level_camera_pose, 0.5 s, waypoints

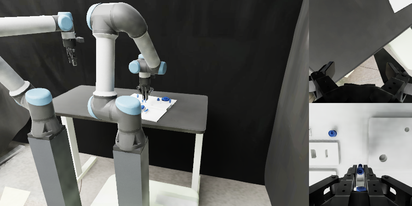R -68 512 1333, 0 100 0, 91 0 -42, 11. L -531 258 1304, -1 100 3, 56 3 -83, 85. Camera 585, 0 38 92, 100 1 0
R483628583500600500591500458011 L367565576499600503556503417085

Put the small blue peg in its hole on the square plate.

R469628580500600500591500458000
